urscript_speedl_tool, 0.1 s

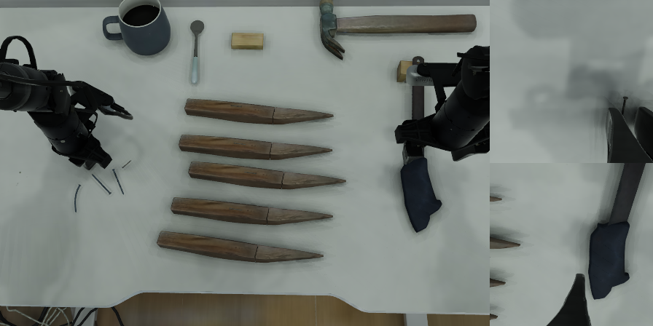R 258 731 342, -5 100 2, 100 5 6, 69. L -304 829 385, 0 100 -1, 84 -1 -54, 16. Camera 842, -3 91 41, 100 3 0

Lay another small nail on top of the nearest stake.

speedl(in_tool([0.004, 0.001, -0.001, 0.00, 0.00, 0.00]), a=5) # right
rq_move(75) # right
speedl(in_tool([0.003, 0.005, 0.005, 0.00, 0.00, 0.00]), a=5) # left
rq_move(217) # left
